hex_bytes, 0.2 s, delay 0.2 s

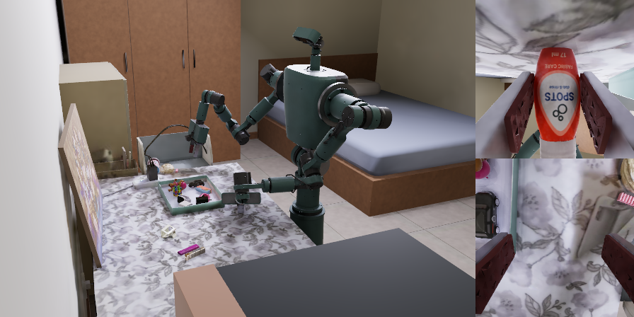R -212 738 2109, -23 97 -10, -40 0 92, 57. L 10 844 1803, -2 46 89, -100 0 -3, 26. Camera 872, 0 34 94, 100 0 0

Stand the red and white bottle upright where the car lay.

80080080080080080056D80880080480080080069A
